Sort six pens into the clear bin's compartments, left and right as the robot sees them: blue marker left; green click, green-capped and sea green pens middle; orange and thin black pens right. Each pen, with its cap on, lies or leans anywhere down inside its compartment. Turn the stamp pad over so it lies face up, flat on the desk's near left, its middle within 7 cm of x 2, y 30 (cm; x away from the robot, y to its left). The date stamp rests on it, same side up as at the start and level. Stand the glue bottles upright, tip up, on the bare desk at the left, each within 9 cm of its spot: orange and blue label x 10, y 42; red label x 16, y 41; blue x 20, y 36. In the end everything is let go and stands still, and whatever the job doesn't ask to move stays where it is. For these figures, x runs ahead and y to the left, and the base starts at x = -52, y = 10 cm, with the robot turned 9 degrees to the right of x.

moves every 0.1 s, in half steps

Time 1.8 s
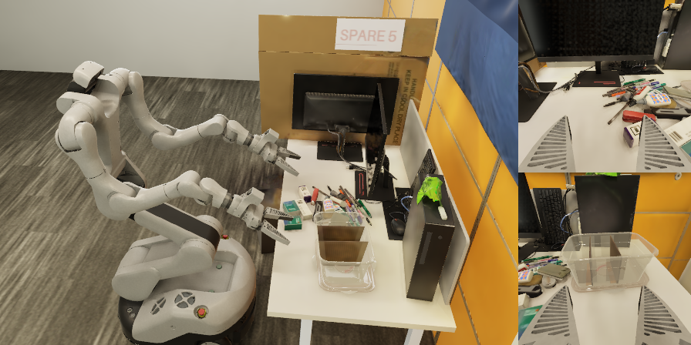C535 R527784564590543488487501401119e374762595 L543789677587548489487502401119e391762710 E500530

R479504521498490512463 L479496495507514505471 B500500498
R458508543494480525463 L456492490512528510471
R451502550492476527482 L449492495514532514489
R450502548492478527500 L447494496516532514500
R452504545491476523500 L449488497516532512500
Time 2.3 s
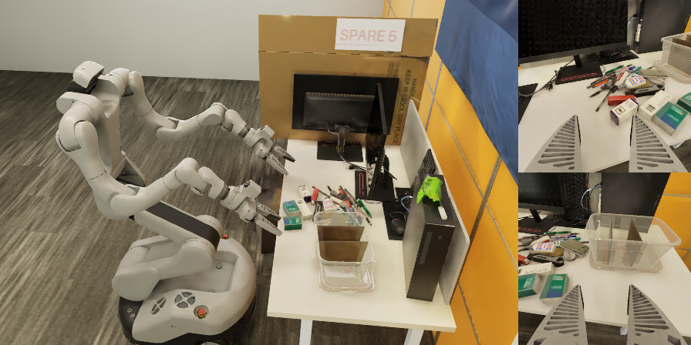C535 R516787576580561501505495400080e377760587 L531788673577558473462509408089e393757724 E500530

R473496526496486517500 L472490504511520506500
R471498520495488521500e535448351 L475490506511520508500
R457502526488484530500e551420335 L456492490512528512500
R436508532485478538500e562390325 L453484499516532512500
R417508530482474545500e569370336 L451486499516532512500
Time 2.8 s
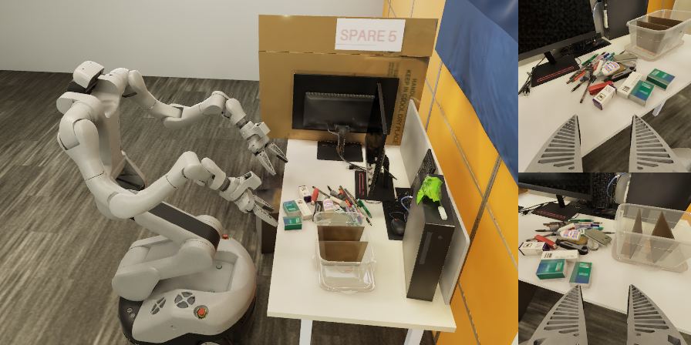C535 R511788589571569511520495402080e383753569 L520786671562568462439512422089e399744738 E500530

R406510524481472551500e578352353 L454484503518532512500
R401506516481472553500e581340377 L454484501516532512500
R406500506479474552500e583332403 L456480504516532510500
R417490500481476547500e581332432 L458480502516532510500
R443474498483480539500e576342465 L460478500516532510500
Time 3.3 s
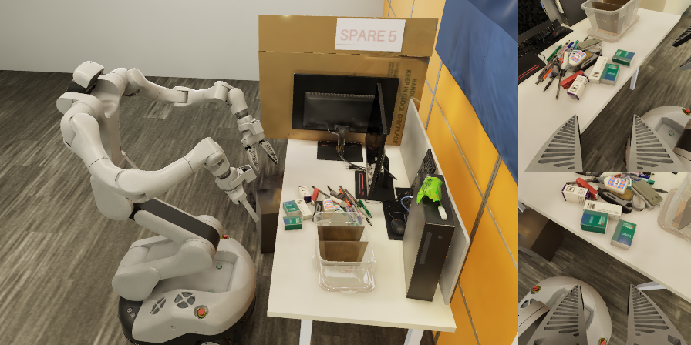C535 R489796602536592516546497411080e398728553 L505785668540581457417513446089e406725749 E500530

R473460508488482528500e566360498 L461476498516532510500
R485458533493480521500 L461474498514532510500
R475472550493478521500 L463472497514532510500
R469482549491476523500 L463472497514532510500e528414500
R488480530495486511500 L488474500508518503500e517434504
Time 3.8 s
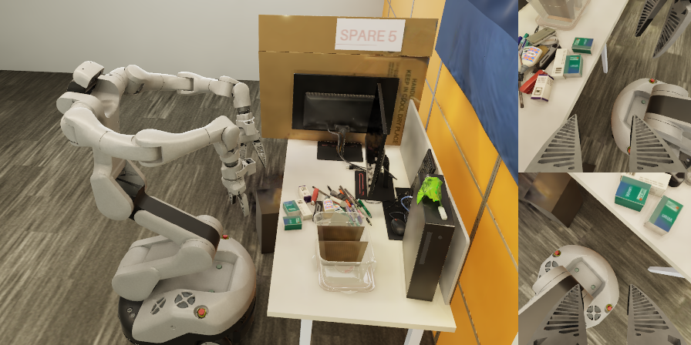C535 R478793610510599514562504421080e411702560 L492783666517590459404506473089e413707750 E500530

R492478529497488508500 L496466503506514499500
R474496530496486517500e524454553 L475484496509520505500
R477494534494486515500 L477484495509520505500
R498486525497492505500 L493484495504512501500e511458494
R492496517497492507500 L493490495502510502500e509456495
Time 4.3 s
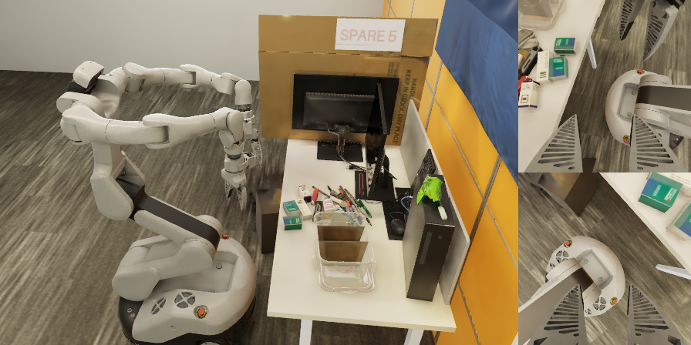C535 R473793617498599512568510427080e415694570 L486782666507592463401503487089e416698748 E500530

R487502510495492509500e509468535 L498482500504510501500
R486498518497492508500e507462535 L493484497504510501500
R501486522500494502500 L493490495502508502500
R502490516498494502500 L493494497502508502500e505468495
R497498508499496504500 L494496499502508502500e505462495
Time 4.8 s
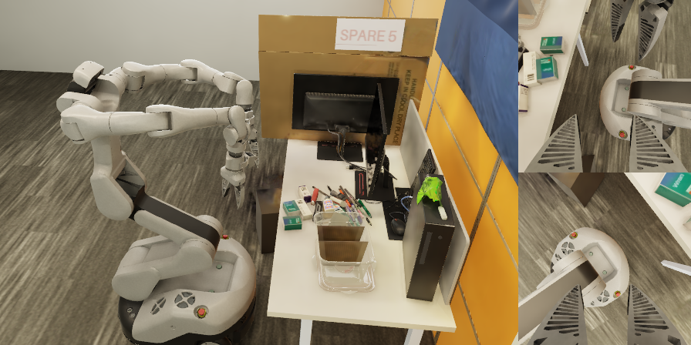C535 R469793620490599509571513431080e417689577 L482781665501594465400499495089e418692746 E500530

R498500512499496504500e501478524 L506480499502506498500
R497500508498494502500e501474524 L500488498502506500500
R505490518500494500500 L493496497
R501494510 L498498498e502478498
R504498501 Le502478498
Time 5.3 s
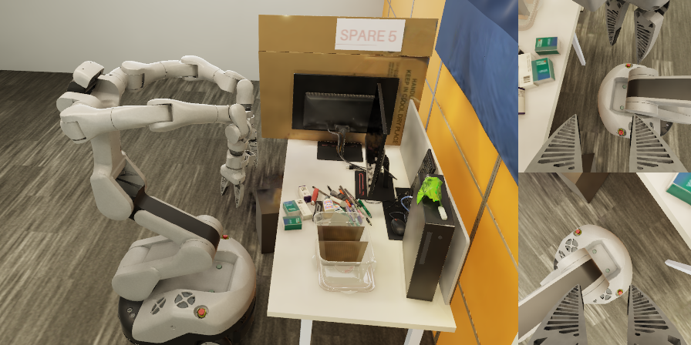C535 R468793622487599508572515432080e417687582 L481780665499594467400499498089e419687746 E500530

R504500497 L508486499
R506500497 L502494498
R504500497
R504500497
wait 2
B504498502
B509497504
B514495506
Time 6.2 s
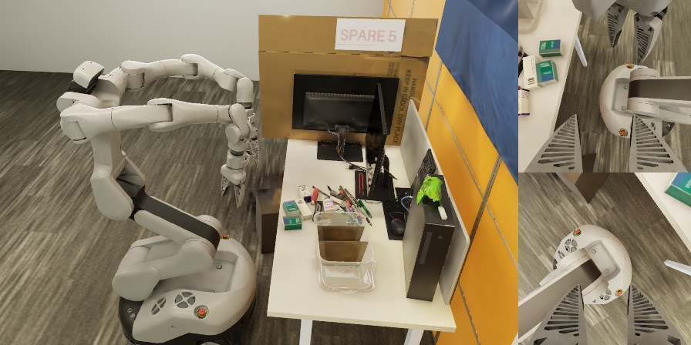C535 R469793621487599508572515433080e418687582 L482779665500594466400500498089e420686745 E500530

B518494506
B520493507
B521492507
B521492508
B521492508
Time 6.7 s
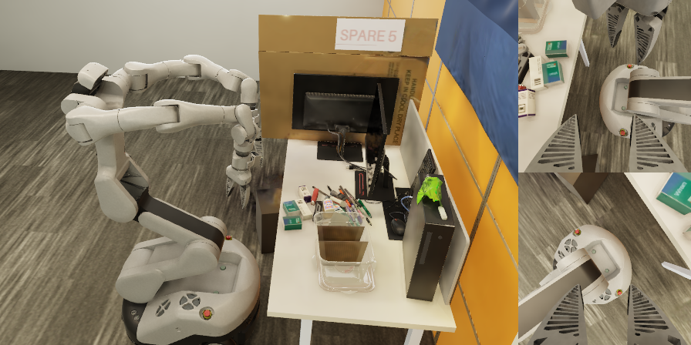C535 R474793620487599508574515434080e424687580 L487779663501594466400500497089e423686743 E500530

B521492508
B521492507
B521492507
B521492508
B521492508
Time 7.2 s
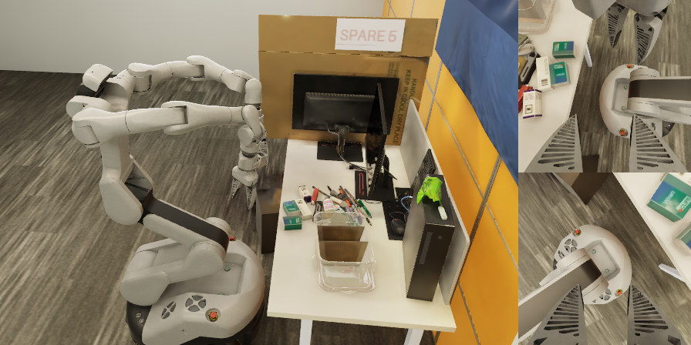C535 R480793618487599508575515435080e431687577 L492779662501594466400500495089e427686741 E500530

B521492508
B521492508
B521492507
B521492507
B521492507
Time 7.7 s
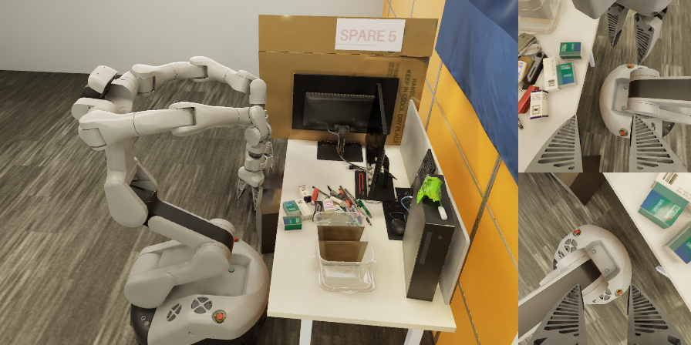C535 R487793617487599507576515437080e438687575 L498779661502594466400500493089e430686738 E500530

B521492508
B521492508
B521492508
B521492508
B521492507
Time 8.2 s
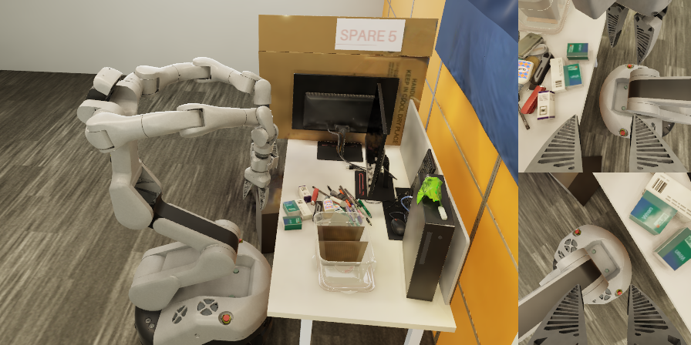C535 R493793616487599507577515438080e445687573 L503779660503594466400500491089e434686736 E500530

B521492507
B521492507
B521492508
B521492508
B520492508
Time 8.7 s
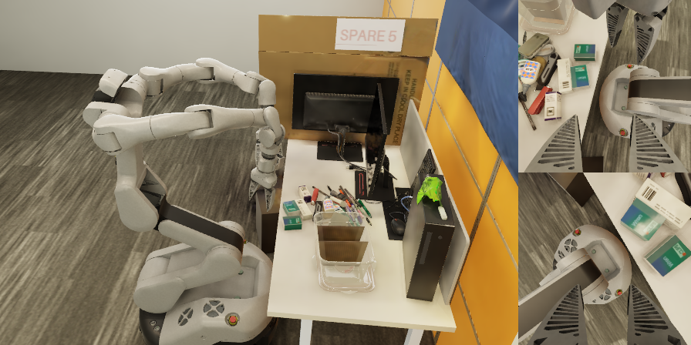C535 R499793615487599507579515440080e452687570 L508779659503594466401500489089e438686734 E500530

B520492508
B520492508
B521492508
B521492507
B521492507
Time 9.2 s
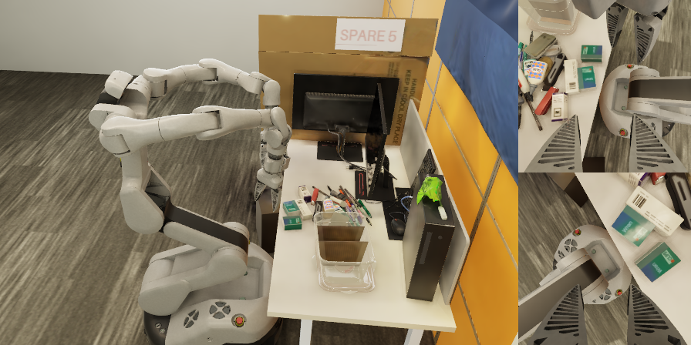C535 R505793614487599507580515441080e459687569 L513779658504594466401500487089e441686731 E500530

B521492507
B521492508
B521492508
B521492508
B521492507
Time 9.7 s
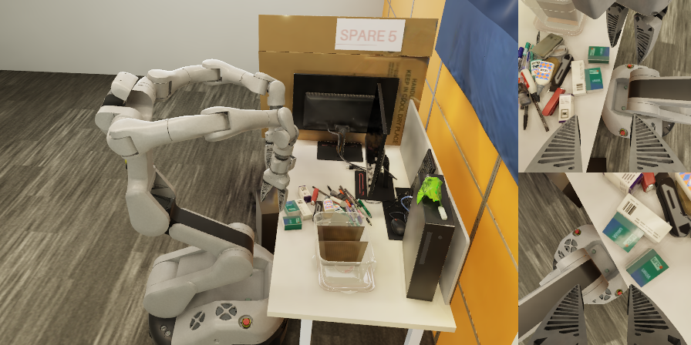C535 R511793613486599506581515443080e466687567 L519779658505594467401500485089e445686729 E500530

B521492507
B521492508
B521492508
B521492508
B521492507
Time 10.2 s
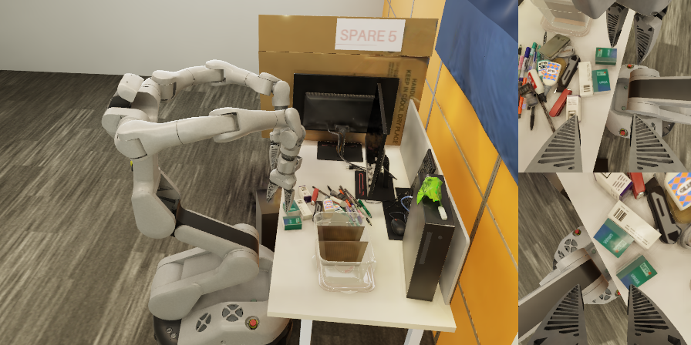C535 R517793612486599506582515445080e473687565 L524779657505594467401500483089e449686727 E500530

B521492507
B520492507
B520492508
B520492508
B521492508
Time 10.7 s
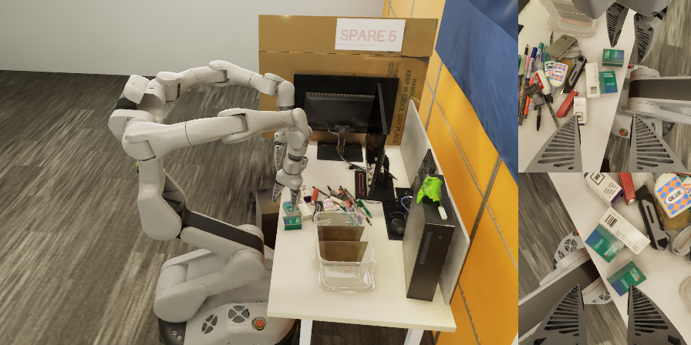C535 R523793611486599506583515446080e480687564 L529779656506594467402500481089e453686725 E500530

B521492508
B521491507
B521491507
B521491508
B521492508
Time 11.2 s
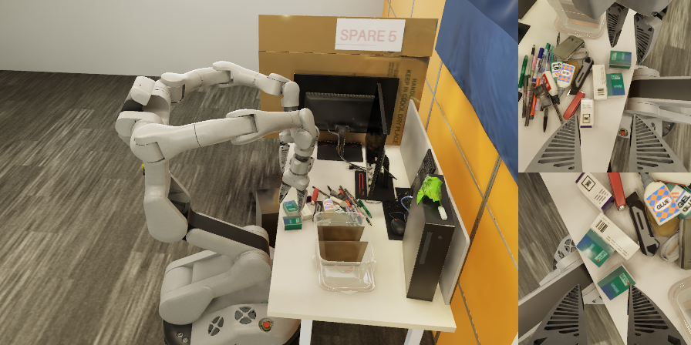C535 R530793611486599505584515448080e487687562 L535779656507594467402500479089e457686723 E500530

B521492508
B521492508
B520492507
B520492507
B520492508
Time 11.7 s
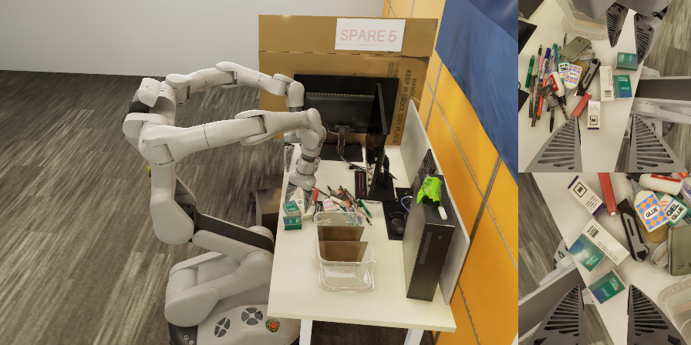C535 R536793610486599505585515449080e494687561 L540779656507594467403500477089e461686721 E500530

B521492508
B521492508
B521492508
B521491507
B521491507
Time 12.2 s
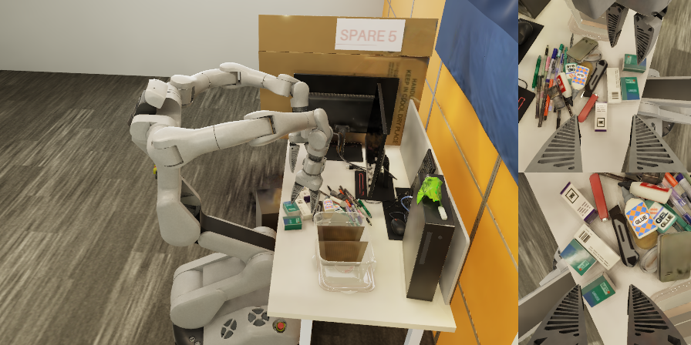C535 R542793610486599505586515451080e501687560 L545779655508594467403500475089e465686719 E500530

B520491507
B520492508
B520492508
B521492508
B521492508
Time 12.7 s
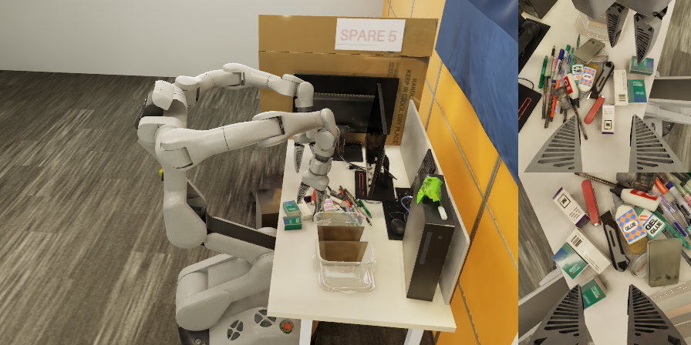C535 R548793610486599505587515453080e509687559 L550779655509594467404500473089e469686718 E500530

B521492507
B521492507
B520492507
B520492508
B520491508
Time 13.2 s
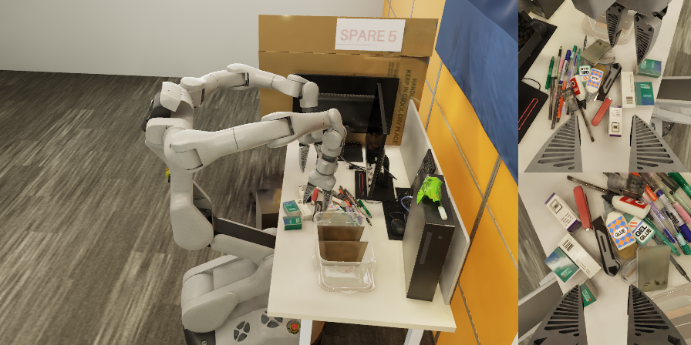C535 R554793610486599504588515455080e516687558 L556779655509594468404500472089e473686716 E500530

B521491508
B521491507
B521492507
B521492508
B520492508
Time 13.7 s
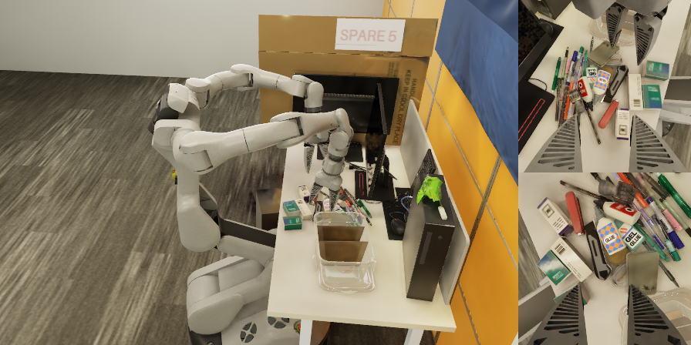C535 R561793610486599504589515456080e523687557 L561779655510594468405500470089e478686715 E500530

B520492508
B520492507
B520492507
B521491508
B521491508
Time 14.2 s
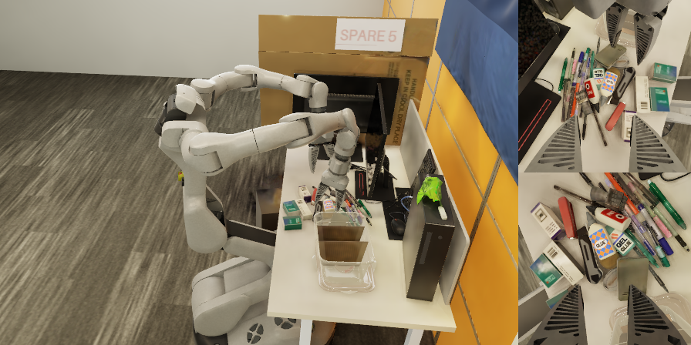C535 R567793610486599504590515458080e530687557 L566779655510594468405500468089e482686713 E500530

B521491508
B521491508
B520492507
B520492507
B520492507
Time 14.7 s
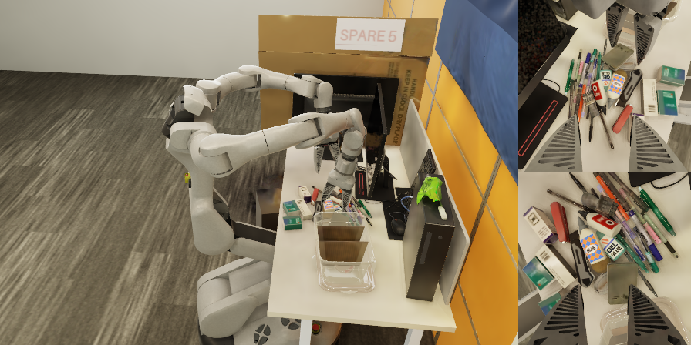C535 R573793610486599504590515460080e538687556 L572779656511594468406500466089e486686712 E500530

B520492508
B521492508
B521492508
B516493505
B511495503
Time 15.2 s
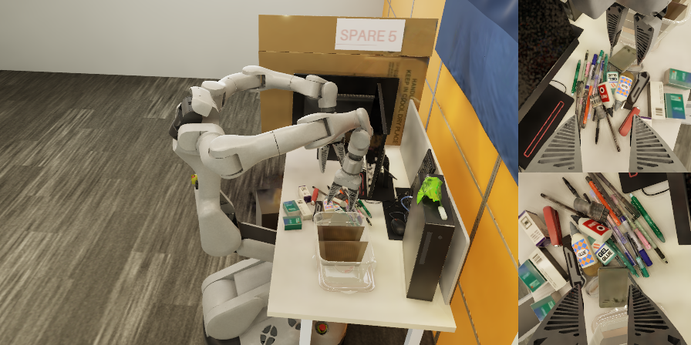C535 R579793610485599503591515461080e544687556 L577779656512594468407500464089e490686710 E500530

B507497502
hold
hold
hold
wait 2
R500522482502500502500
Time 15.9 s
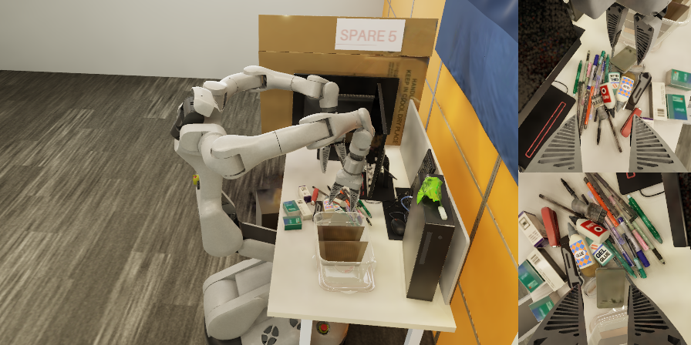C535 R580793610485599504591515462080e546687555 L578779656512594468407500464089e491686710 E500530

R497544465503502507500
R495544464503502507500
R492542478503502505500
R493542484
R488538487501502504500e501506496
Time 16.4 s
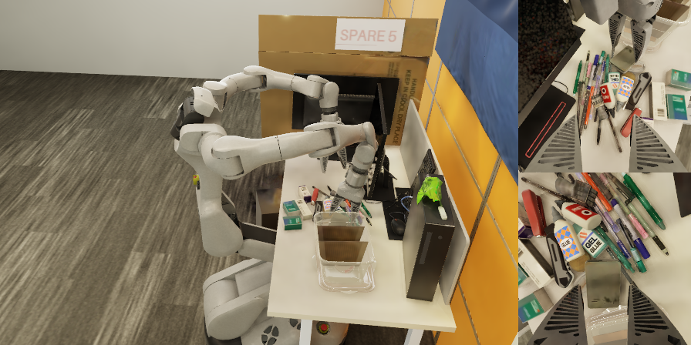C535 R580803603482598505590518461080e547691549 L578779656512594468407500464089e491686710 E500530

R487530495e500502502
R496518507
R496516507
R493514505
R493514505
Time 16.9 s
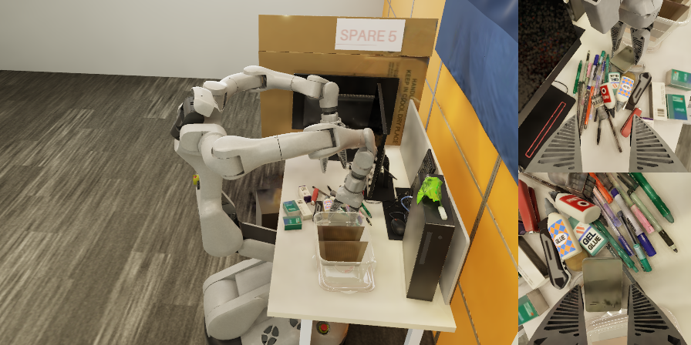C535 R579807602482598505590519461080e547692549 L578779656512594468407500464089e491686710 E500530

R493516505
R491516506
R491516506e498500510
R493516505e498498510
R503504507
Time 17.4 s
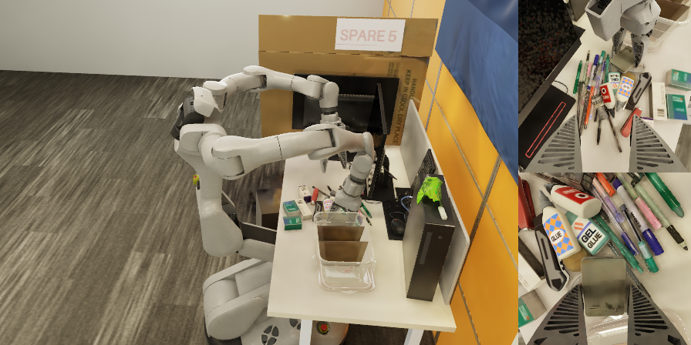C535 R578811602481598505590519460080e547693550 L578779656512594468407500464089e491686710 E500530

R500498508
R499498506
R499500504
R499500504
R497500504
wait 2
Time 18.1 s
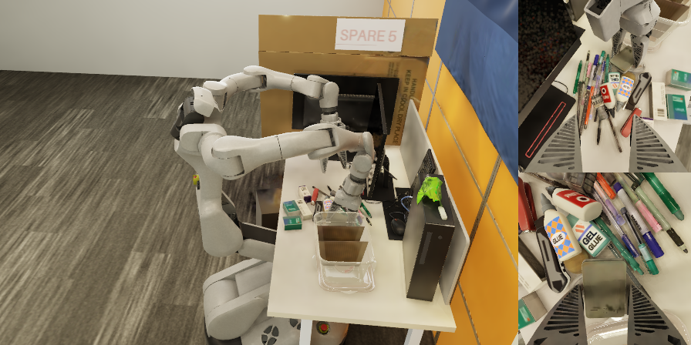C535 R578811603481598506590519460080e547693550 L578779656512594468407500464089e491686710 E500530

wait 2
R500500500500500500492
R500500500500500500492
R500500500500500500484
R500500500500500500484
R500500500500500500484
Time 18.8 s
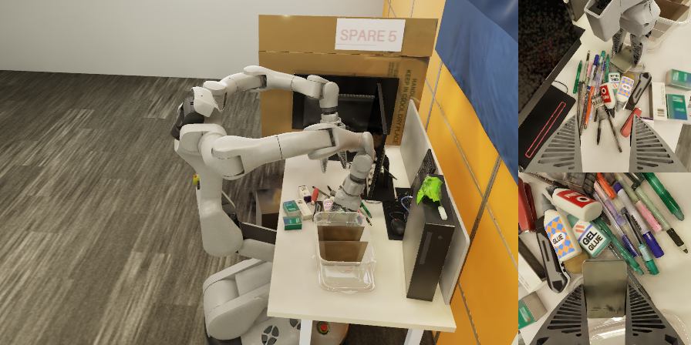C535 R578811603481598506590519460070e547692550 L578779656512594468407500464089e491686710 E500530

R500500500500500500492
R500500500500500500492
R506470499500500500492
R511440498
R516434493
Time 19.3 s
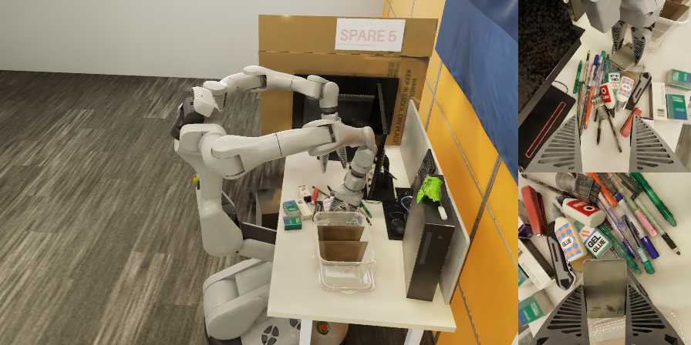C535 R579804604481598507590520461070e547688548 L578779656512594468407500464089e491686710 E500530

R519432490507498497490 Le503478496
R516428491515496495490 Le503472496
R516438499518496494490 L511486504
R511450504524496491490
R507454506533494491490 L498504502
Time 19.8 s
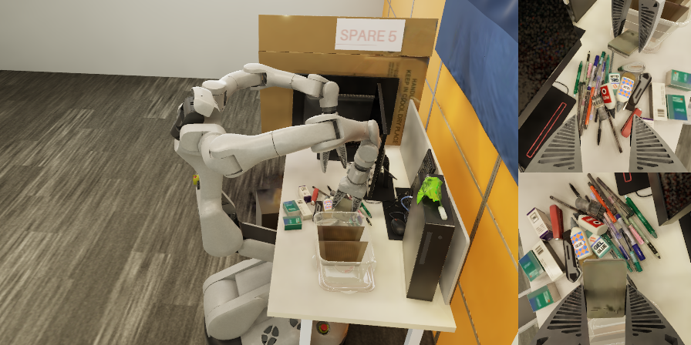C535 R581792603485597517592520467070e547677536 L578778656512594468407500464089e491683710 E500530

R505454503537494489490 L498504502
R509460504535494487490 Le503476496
R507464504535494487490 Le503474495
R506466499535496489490 L510488502
R506466499537496489490
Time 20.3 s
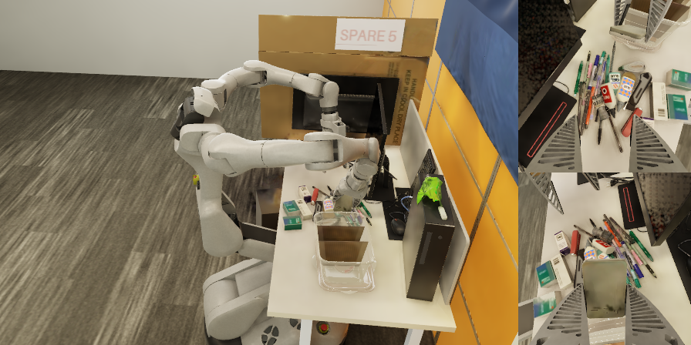C535 R582782604492587549596520480070e539677506 L578778656512594468407500464089e491680709 E500530

R506468501537494487490e454542408 L496504499
R502470500533494489490 L500490471490506498500
R498474502532494493490 L504476444479512492500
R498484500524496495490 L504478454481510492500
R498488498522496494490 L500484453481512494500e493498505
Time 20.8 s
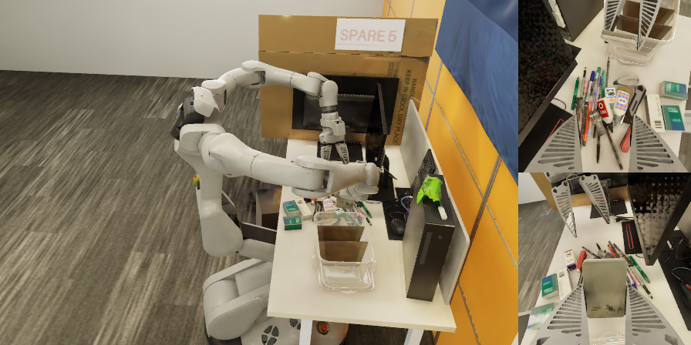C535 R583775605497571570598515490070e529685489 L578775647513589457404500471089e489681711 E500530

R496482499526494493490 L503474439475514493500e495500503
R497488497522496494490 L508474455481510492500
R497490497522496494490 L506478454481510492500
R496484499526494493490 L503474439477512491500
R499490494520496494490 L502480451481510494500
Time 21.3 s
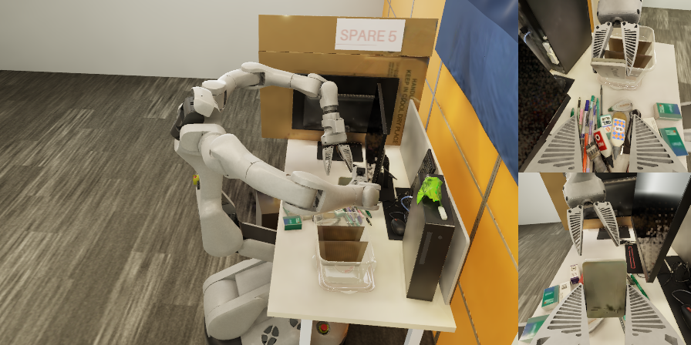C535 R582769606497554584599510497070e523693483 L580768633514578439402503481089e489683711 E500530

R499490494520496494490 L502480451481510494500
R498484498526496491490 L503472437475514493500
R501490496520496494490 L501480447481510494500
R499492496517496495490 L500484453483508494500
R500488500518496494490 L502480453483510494500
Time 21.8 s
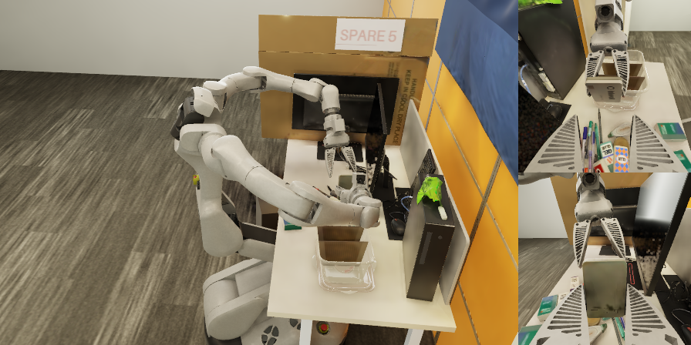C535 R582765605497538592600503502070e521699481 L581762621512566426401507490089e490687710 E500530

R498492500517496495490 L503484458483510494500
R498492500515496497490 L502486464487508495500
R498498500509498498490 L499492477492504498500
R498492500513498495490 L498496489
R500482502520496492490 L499498496
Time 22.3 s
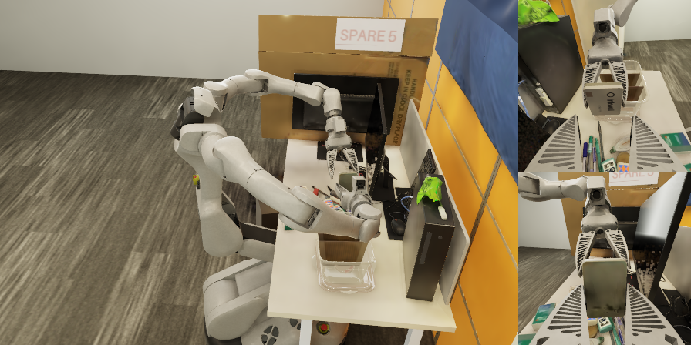C535 R583761606496525597600498505070e521704482 L581760616511560421401509493089e493689709 E500530

R496488499520494494490 L499498496
R496498499513496499490 L499498496e505486497
R496500501511498498490 L499498496e505484497
R498494502513496497490 L506490499
R498492502515496495490
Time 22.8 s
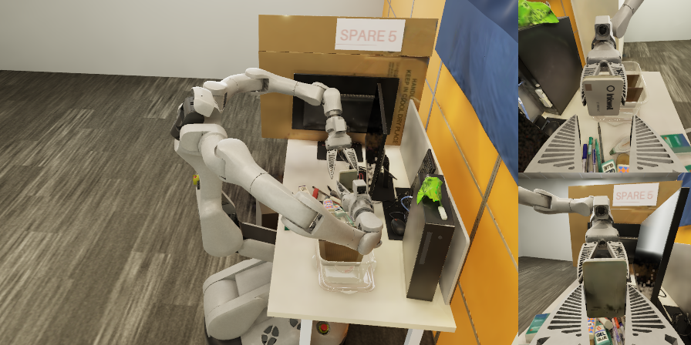C535 R583758606494512599600493507070e522710485 L581759616510560421401509494089e493688709 E500530

R496494501515496495490
R494498501511496498490
R496504501
R498504502
hold
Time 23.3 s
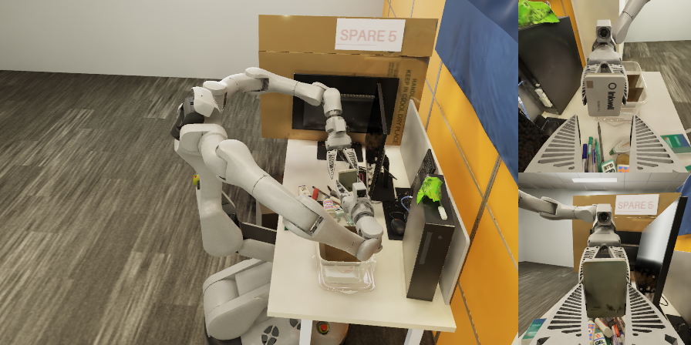C535 R582758606492506600599492508070e523714487 L581759615510560421401509493089e493688709 E500530

hold
hold
L503512484
L506520473500500498500
L503520474
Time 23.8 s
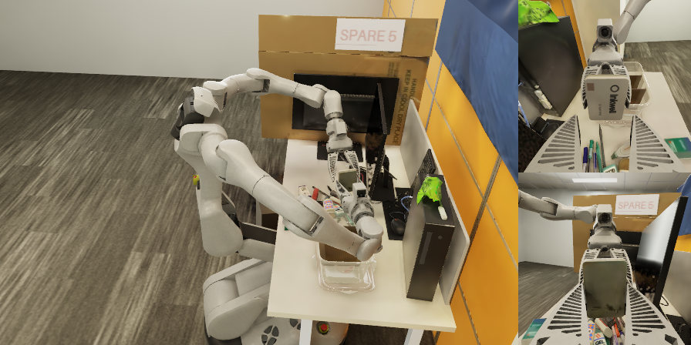C535 R582758606492506599599491509070e523714487 L582761612511559420401510493089e494688708 E500530

L500520480500500498500
L502520482
L499518484
L501514488
L499512494
